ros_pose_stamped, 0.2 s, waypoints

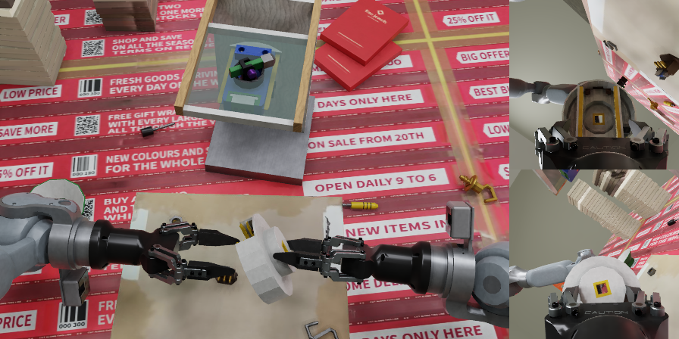R 413 -46 135, 27 96 -7, 56 -22 -80, 68. L 417 21 125, -19 -98 -2, 75 -13 -64, 85. Camera 126 24 840, 51 -6 -86, -11 -99 0
right_pose: {position: {x: 0.4130, y: -0.0461, z: 0.1351}, orientation: {x: -0.720, y: -0.136, z: -0.302, w: 0.609}}
right_gripper: {position: 0.0682}
left_pose: {position: {x: 0.4167, y: 0.0213, z: 0.1252}, orientation: {x: 0.361, y: 0.616, z: -0.660, w: 0.234}}
left_gripper: {position: 0.0852}

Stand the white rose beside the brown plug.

right_pose: {position: {x: 0.4151, y: -0.0455, z: 0.1395}, orientation: {x: -0.718, y: -0.136, z: -0.308, w: 0.609}}
right_gripper: {position: 0.0482}
left_pose: {position: {x: 0.4177, y: 0.0215, z: 0.1258}, orientation: {x: 0.360, y: 0.619, z: -0.657, w: 0.236}}
